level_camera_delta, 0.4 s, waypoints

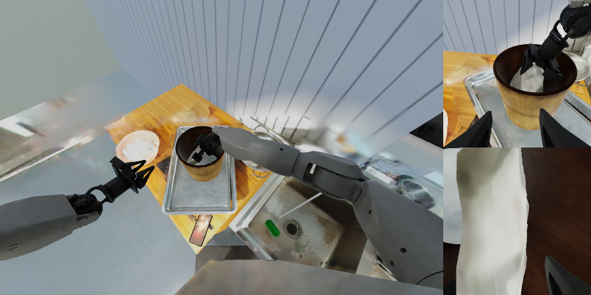R -102 712 460, -43 87 26, -75 -50 43, 55. L -279 539 269, 53 28 80, 83 1 -55, 46. Base. Camera 1201, 1 84 55, 100 -1 0

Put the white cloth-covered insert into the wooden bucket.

R538441467492499489501 L500500500500500500501 B500500500
